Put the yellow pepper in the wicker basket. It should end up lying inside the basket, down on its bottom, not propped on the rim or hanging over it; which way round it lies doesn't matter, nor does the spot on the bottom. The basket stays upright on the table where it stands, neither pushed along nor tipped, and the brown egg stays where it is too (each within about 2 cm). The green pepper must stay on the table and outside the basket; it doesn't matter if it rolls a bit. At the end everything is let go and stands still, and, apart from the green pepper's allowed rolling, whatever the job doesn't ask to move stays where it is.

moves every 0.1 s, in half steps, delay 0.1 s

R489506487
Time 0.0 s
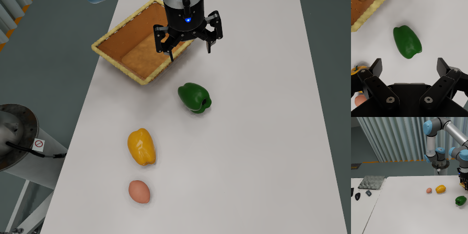C563 R511607347513599504598486515089

R480510475500498500500
R459522449500494502500
R446526432498492504500
R426540411497488508500
R418544401495484508500
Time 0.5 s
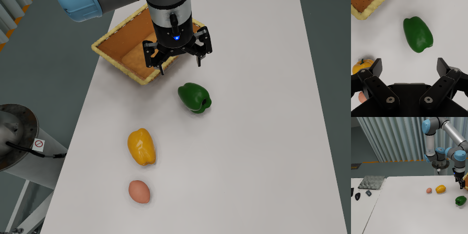C563 R501613336511599504598489519089

R413552394495480510500
R413554394495478510500
R418562401495480510500
R422566405495482508500
R441568426498488506500
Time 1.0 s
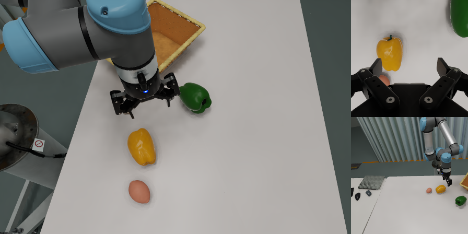C563 R484624315503600501594497533089

R454566441498490504500
R474556468500494504500
R483548483
R496524496
R498512498
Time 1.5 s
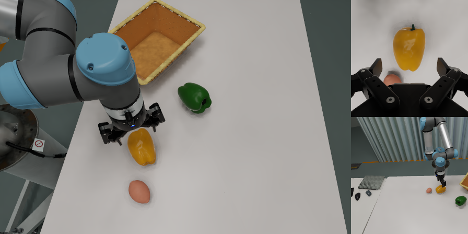C563 R476638305500600500592500539089

hold
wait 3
R500512500
R500524500
R500554500
R500572500
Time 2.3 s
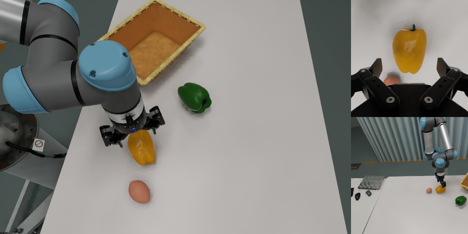C563 R476641305500600500592500539089

R500580500
R498572500
R498556500
R498546500
R500532500
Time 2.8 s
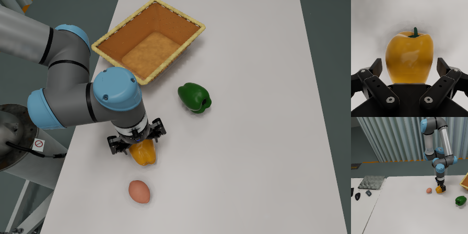C563 R476656305500600500592500539089

R498528500
R498514502
R498506502
R500498502500500500460
R500498500500500500460
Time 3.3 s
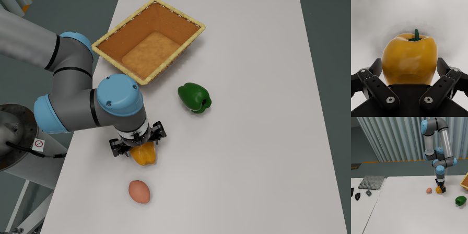C563 R476660305500600500592500539087

R500498500500500500460
R500498500500500500460
R500498500500500500460
R500498500500500500460
R500484502500500500460
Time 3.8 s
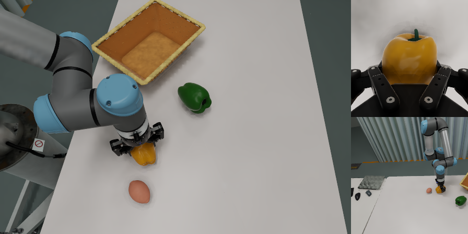C563 R476660305500600500592500539071

R500468502
R502434506
R501414510
R504392536
R502386558
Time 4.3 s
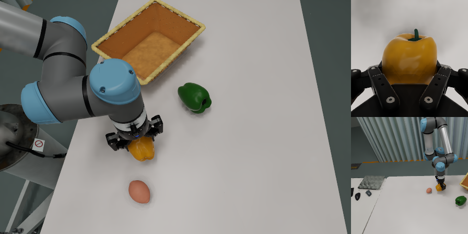C563 R476646306500600500592500539071

R505404578
R503428582
R503460570
R502470556
R502486528
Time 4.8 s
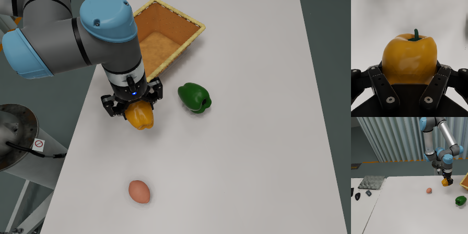C563 R476631322500600500592500539071

R501492514
hold
hold
R501494516
R502490534
R502484568
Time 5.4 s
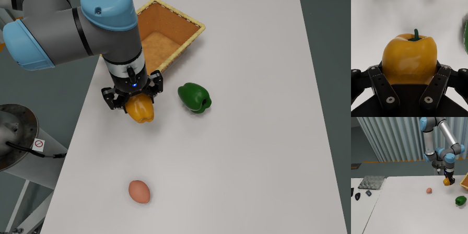C563 R477629326500600500592500539071

R502480588
R502484618
R505490633
R505502645
R505508645
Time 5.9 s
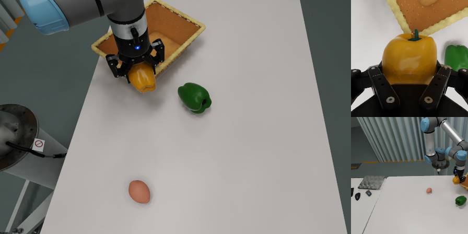C563 R478626352500600501592500539071

R503522644
R505528645
R505544639
R505552635
R504576619
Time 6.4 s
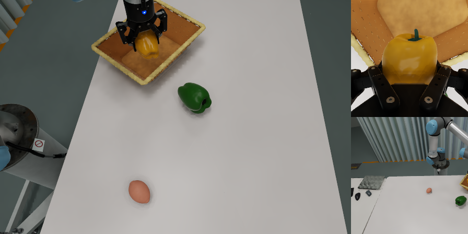C563 R478633384500600501592500539071

R503588606
R503594570
R501588546
R501570516
R497558508
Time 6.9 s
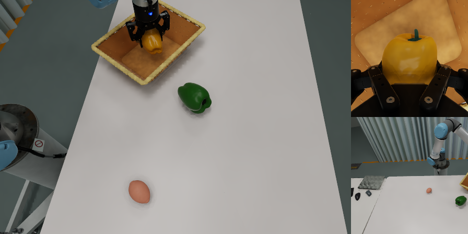C563 R479650399500600501592500539071

R500538500
R500530500
R498518498498500500518
R498512498498500500518
R498508498498500500518
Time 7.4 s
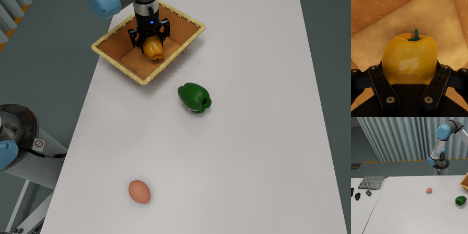C563 R479656400500600500592500539074

R500506498500500500512
R500504498
R498504498
hold
hold
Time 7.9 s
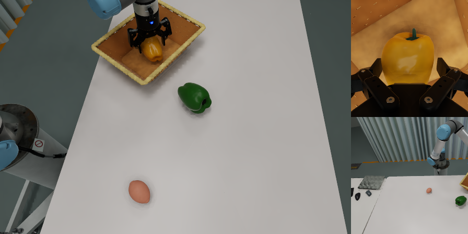C563 R479657400500600500592500539088

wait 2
R500486500
R500472500
R500438500
R502416500
R502388502
R502378500
R500386500
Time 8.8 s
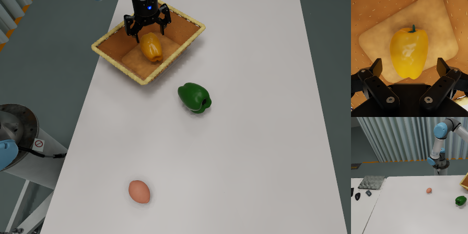C563 R479638400500600500592500539088

R502400500
R502430500
R502446500
R500474500
R500486500
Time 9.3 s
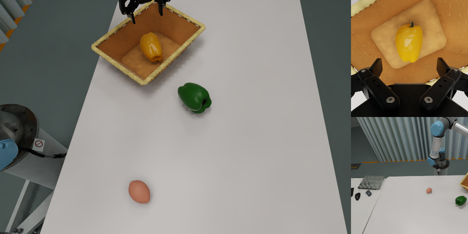C563 R479623400500600500592500539088

hold
hold
hold
hold
hold
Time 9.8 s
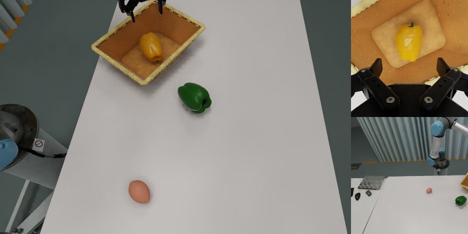C563 R479622400500600500592500539088

hold
hold
hold
hold
hold
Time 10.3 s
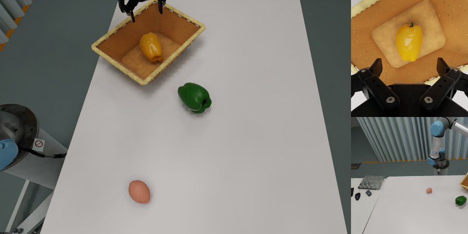C563 R479622400500600500592500539088

hold
hold
hold
hold
hold
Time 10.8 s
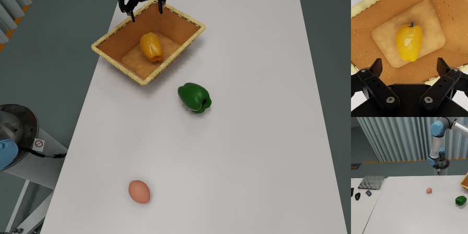C563 R479622400500600500592500539088

done
